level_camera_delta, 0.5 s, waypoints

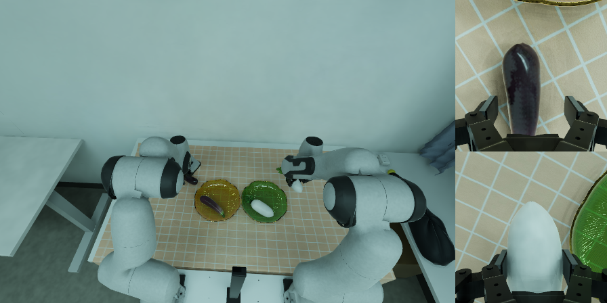R 364 1019 609, -1 100 -1, -92 -1 -40, 52. L -223 1085 675, 0 100 0, -52 0 -85, 68. Camera 1128, 1 78 63, 100 -1 0

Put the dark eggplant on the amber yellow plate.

R379525463502438499460 L501522510500501500442
